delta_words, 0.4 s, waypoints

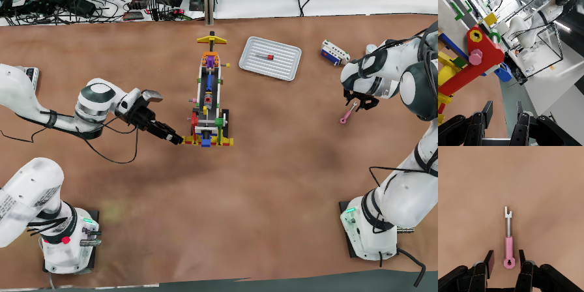R 545 1151 729, -2 100 1, 78 2 -62, 41. L -134 992 493, 84 11 -53, -19 -86 -48, 40. Camera 1221, 0 90 43, 100 0 0

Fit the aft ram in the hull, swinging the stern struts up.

R right 5 down 52 away 4 tipright 2 open 1 L right 0 open 1
